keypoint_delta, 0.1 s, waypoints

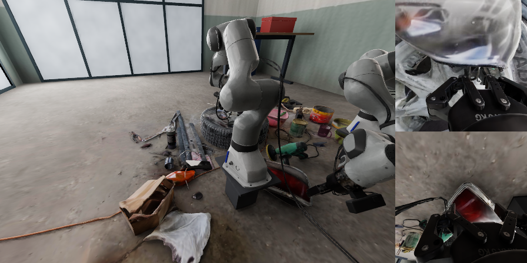R 516 585 466, -5 92 39, -98 3 -22, 87. L 205 548 1202, -15 99 0, -62 -10 78, 31. Camera 740, 0 51 86, 100 0 0

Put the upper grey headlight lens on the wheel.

R500500500505500501496501499 L500494500496499505504501495
